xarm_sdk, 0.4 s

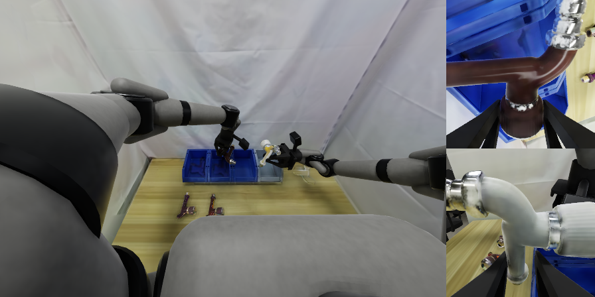R 413 -120 199, -13 99 5, 98 13 -11, 26. L 497 70 143, -14 25 -96, -93 31 22, 39. Base. Camera 66 58 617, 69 0 -72, -1 -100 -1
right.set_servo_cartesian([412.8, -120.0, 199.4, -65.5, -82.9, -16.9])
right.set_gripper_position(242)
left.set_servo_cartesian([497.0, 69.7, 143.3, 167.2, 10.9, -110.8])
left.set_gripper_position(368)
base.move(0.0, 0.0, 0.0)

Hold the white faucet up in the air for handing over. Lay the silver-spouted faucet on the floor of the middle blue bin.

right.set_servo_cartesian([412.7, -120.2, 199.3, -65.5, -82.9, -16.9])
right.set_gripper_position(0)
left.set_servo_cartesian([501.6, 90.7, 127.2, 168.3, 10.2, -110.9])
left.set_gripper_position(0)
base.move(0.0, 0.0, -0.1)
